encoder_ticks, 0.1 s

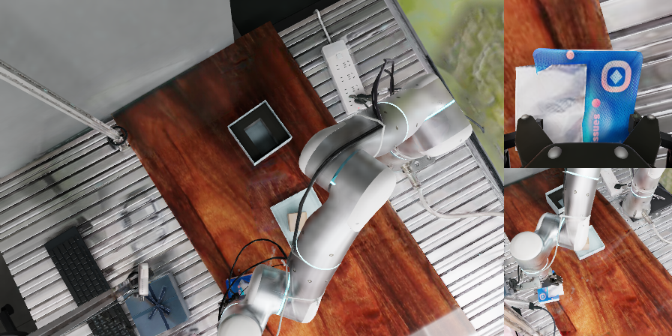R joints 4 -49 26 95 -29 47 -31, 640 203 21, -1 0 -100, 97 -26 -1, 83. Camera 488 -27 1503, -4 -8 -100, -88 47 0
2097,1492,2340,3133,1719,2582,1700,83

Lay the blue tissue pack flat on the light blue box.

2094,1502,2345,3133,1725,2572,1697,68
